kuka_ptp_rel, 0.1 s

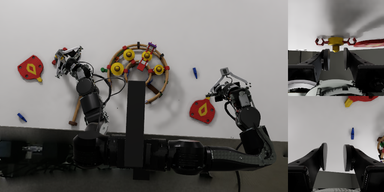R joints 7 67 -22 100 66 3 -53, 288 -307 150, 45 11 -89, -26 97 -1, 31. L joints -26 -4 -25 46 -1 29 7, 394 383 37, 47 73 -50, -84 55 1, 30. Camera 10 -17 1560, 15 1 -99, 7 -100 0

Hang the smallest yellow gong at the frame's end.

R: GRIP(31.4)
L: PTP_REL {A1 -0.12, A2 -0.02, A3 -0.05, A4 -0.33, A5 -0.04, A6 0.00, A7 -0.25}
L: GRIP(31.7)
